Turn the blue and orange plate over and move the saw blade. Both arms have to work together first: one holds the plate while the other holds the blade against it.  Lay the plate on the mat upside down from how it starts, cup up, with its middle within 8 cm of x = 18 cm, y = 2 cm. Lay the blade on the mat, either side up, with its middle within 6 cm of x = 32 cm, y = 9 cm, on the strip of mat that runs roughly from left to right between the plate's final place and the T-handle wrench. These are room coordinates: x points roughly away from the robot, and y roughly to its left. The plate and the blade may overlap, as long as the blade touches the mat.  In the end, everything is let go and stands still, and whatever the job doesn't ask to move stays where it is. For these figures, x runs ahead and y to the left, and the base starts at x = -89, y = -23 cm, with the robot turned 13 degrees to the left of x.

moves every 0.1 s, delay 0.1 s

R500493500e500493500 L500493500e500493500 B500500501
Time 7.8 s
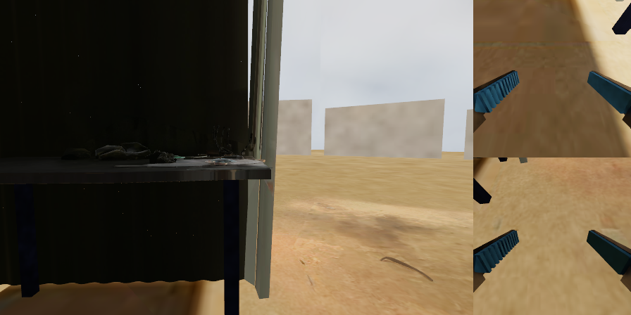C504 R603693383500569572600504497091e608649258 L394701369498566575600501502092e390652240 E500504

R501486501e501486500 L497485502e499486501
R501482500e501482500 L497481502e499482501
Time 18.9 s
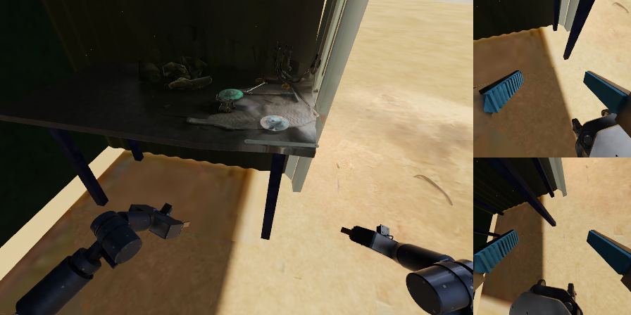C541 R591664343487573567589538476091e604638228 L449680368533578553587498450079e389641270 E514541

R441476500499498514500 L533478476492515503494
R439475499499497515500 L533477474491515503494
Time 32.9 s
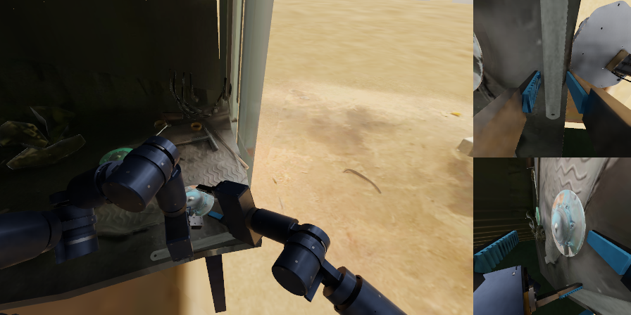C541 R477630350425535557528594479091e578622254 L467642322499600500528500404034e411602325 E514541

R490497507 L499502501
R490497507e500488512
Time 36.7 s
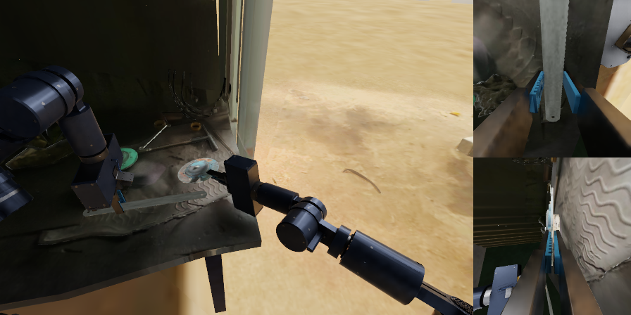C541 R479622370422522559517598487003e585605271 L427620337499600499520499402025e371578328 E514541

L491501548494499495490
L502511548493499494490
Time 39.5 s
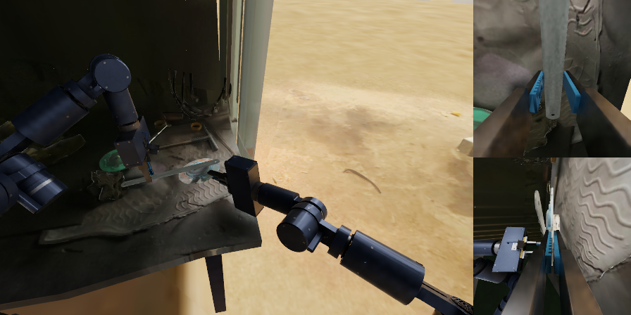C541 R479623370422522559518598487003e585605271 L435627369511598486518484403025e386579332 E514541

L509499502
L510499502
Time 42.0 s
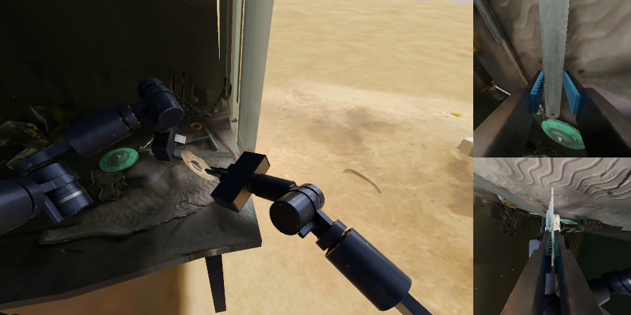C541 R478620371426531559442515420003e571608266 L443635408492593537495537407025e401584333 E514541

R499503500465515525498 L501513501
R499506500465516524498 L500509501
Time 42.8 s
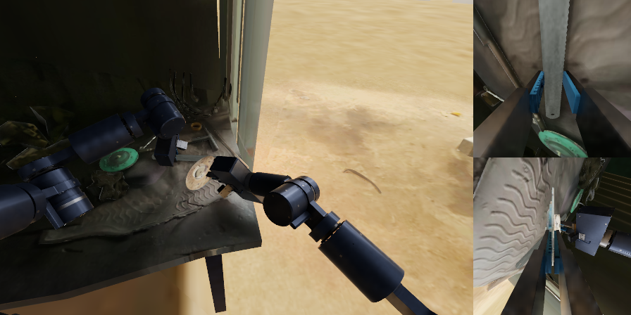C541 R478626371429543556447415498003e568604268 L443640408493592537495537407025e401586332 E514541

R500507500482509512498 Le504504499
R500507500488506508498
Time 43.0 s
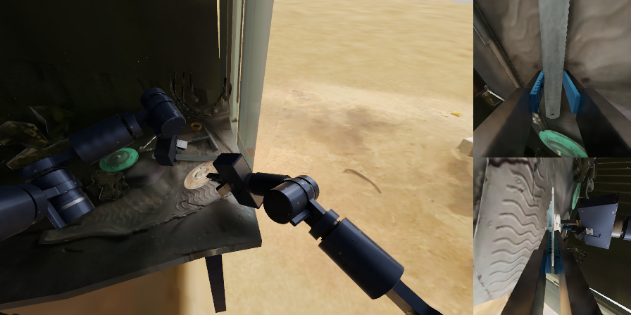C541 R478628371429544555457411517003e568603268 L443640409493592538495537407025e402587332 E514541

R500508500493504505498
R500508500496502503498
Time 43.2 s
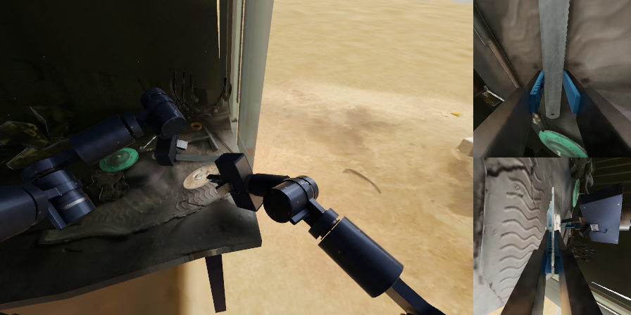C541 R478629371429545555463411525003e568602269 L443640409493592538495537407025e402587332 E514541

R500507500e506497504
R500503500e506497504
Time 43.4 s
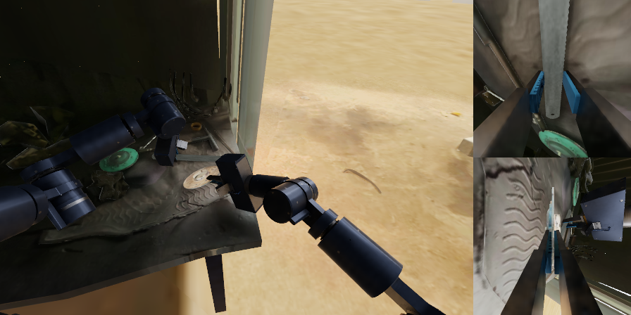C541 R478630371429544554465410527003e568602269 L443640409493592538495537407025e402587332 E514541

hold
hold
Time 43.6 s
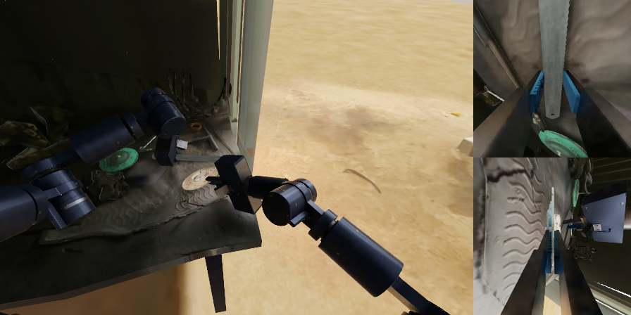C541 R478630371428544554465410527003e569602269 L443640409493592538495537407025e402587332 E514541

hold
R501501500500500500540 L500500500500500500514
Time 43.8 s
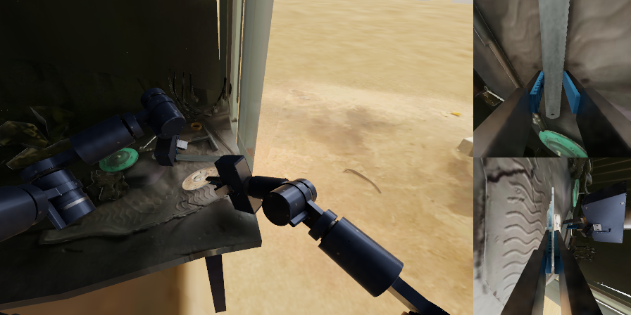C541 R478630371428544554465410527003e570602269 L443640409493592538495537407025e402587332 E514541

R501500499500500500540 L500500500500500500513
R501499499500500500540 L501500500500500500509
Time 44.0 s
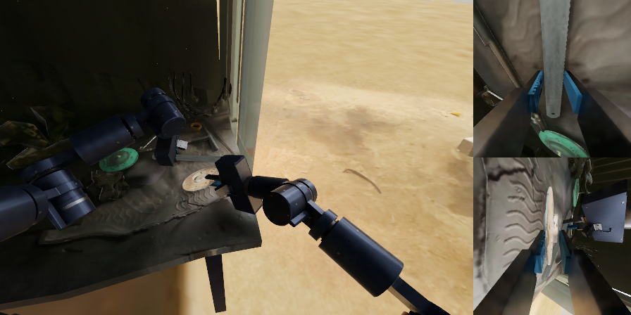C541 R478631371429544554465410527016e570602269 L443640409493592538495538407027e402587332 E514541

R501500500500500499540
R501500500500500499530e508496505
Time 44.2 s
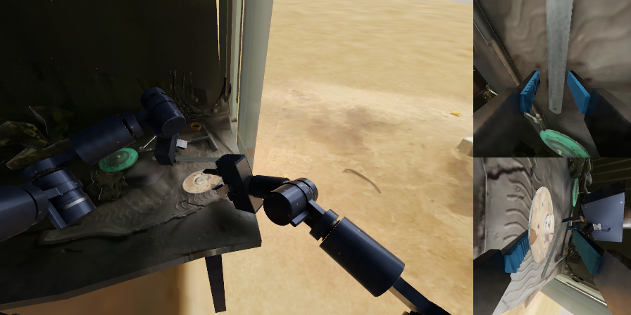C541 R478630371429544554465410527063e570602269 L443640409492592538495538408036e402587332 E514541

R500499499500500500510e510497505
L500495499
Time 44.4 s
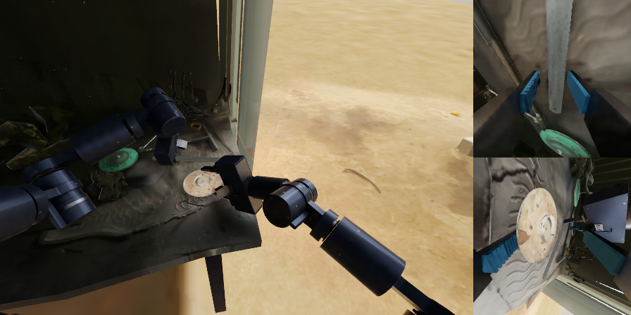C541 R478631370429545554464411527082e571602270 L443640409492592538495538408036e402587332 E514541

R501499500 L500491499
R504499497 L500480499
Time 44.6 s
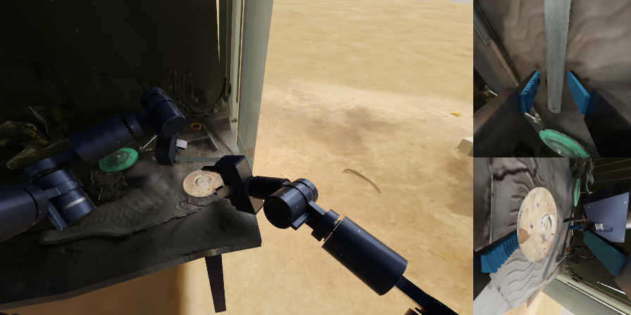C541 R478631371429545554464411527082e572601270 L443640409492592538495538407036e402587332 E514541

R507500495 L499471498
R511499492 L495467486
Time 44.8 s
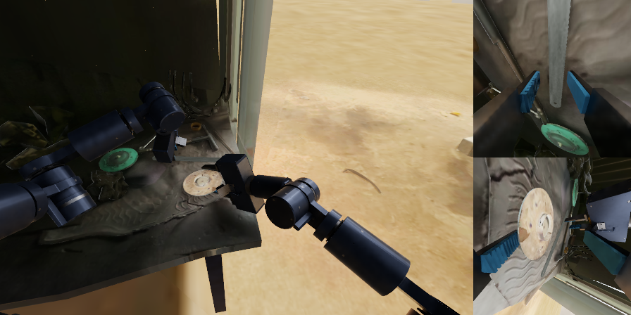C541 R479629370429544555465410527082e574603270 L443635408492592537495537407036e402585333 E514541

R515499489e525513498 L491466473e490503499
R520494486e530513498 L488474472e491507497
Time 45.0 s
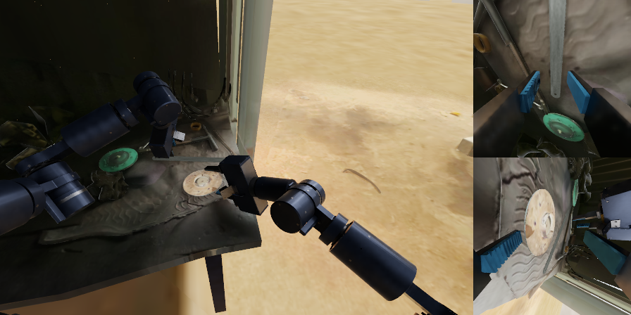C541 R482629368429544555465410527082e578605270 L442627404493592538495537407036e401584333 E514541

R522486485 L490482475
R521483486 L492488482
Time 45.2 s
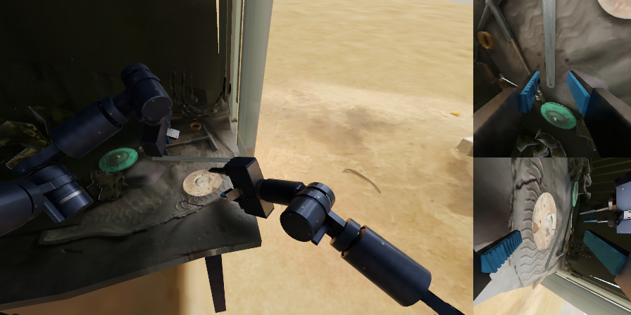C541 R486627365429544554464410527082e583608269 L440622398493592538495538407036e399585332 E514541

R518483488 L496493489
R512489492 L498497495
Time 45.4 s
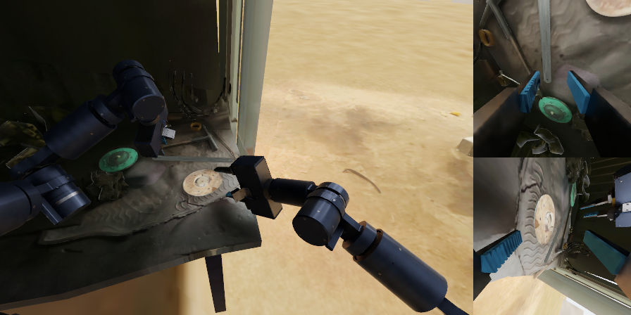C541 R490623362429544554464410527082e588610269 L439619395493592538495538408036e398585332 E514541

R507494496
R503496498
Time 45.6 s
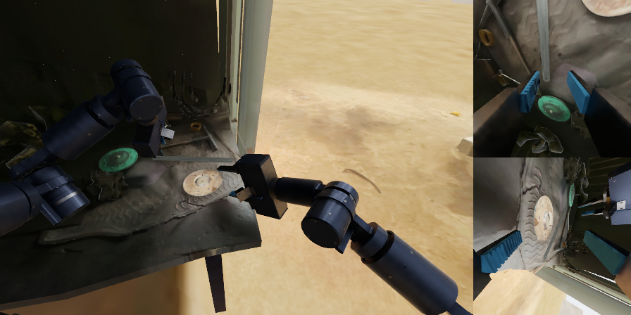C541 R492621360429544554464410526082e590611268 L439619394493592538495538408036e397586332 E514541

hold
hold
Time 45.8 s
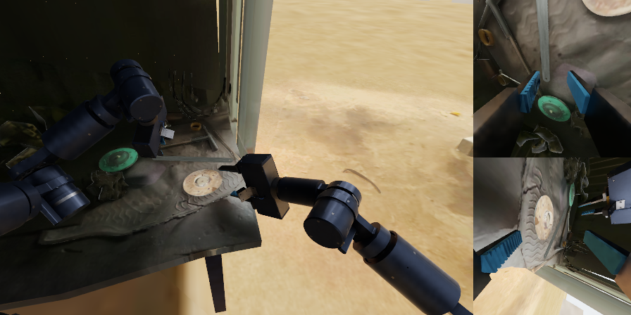C541 R493620360429545554464410527082e590611268 L439619394493592538495538408036e397586332 E514541

hold
hold
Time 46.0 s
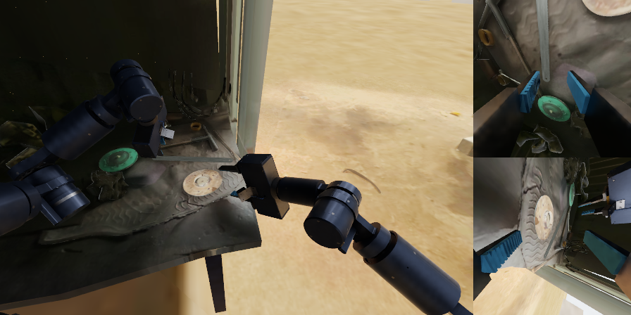C541 R493620360429545554464410527082e590611268 L439619394493592538495538407036e397586332 E514541

hold
hold
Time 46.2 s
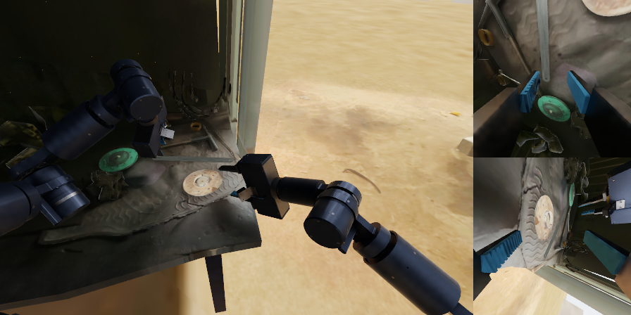C541 R493620360429545554464411527082e590611268 L439619394493592538495538407036e397586332 E514541

hold
hold
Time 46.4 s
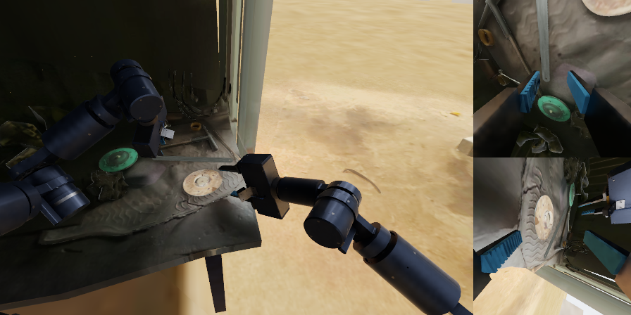C541 R493620360429545554464411527082e590611268 L439619394493592538495538407036e397586332 E514541

hold
hold
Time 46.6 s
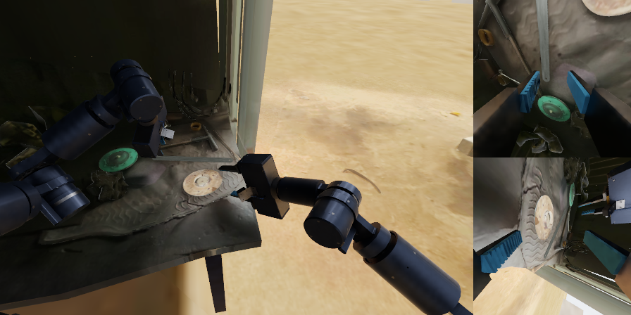C541 R493620360429545554464411527082e590611268 L439619394493592538495538407036e397586332 E514541

hold
hold
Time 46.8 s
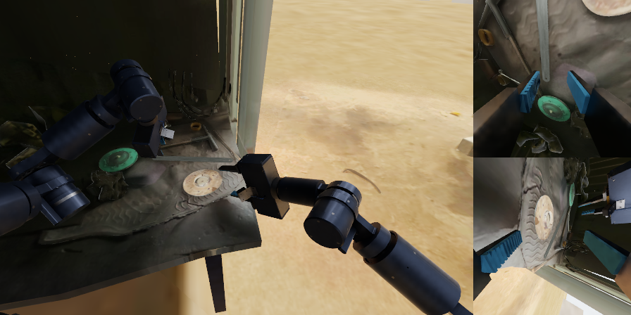C541 R493620360429545554464411527082e590611268 L439619394493592538495538407036e397586332 E514541

hold
hold
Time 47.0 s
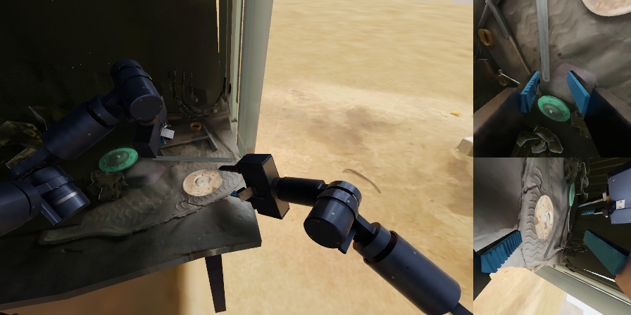C541 R493620360429545554464411527082e590611268 L439619394493592538495538407036e397586332 E514541

done
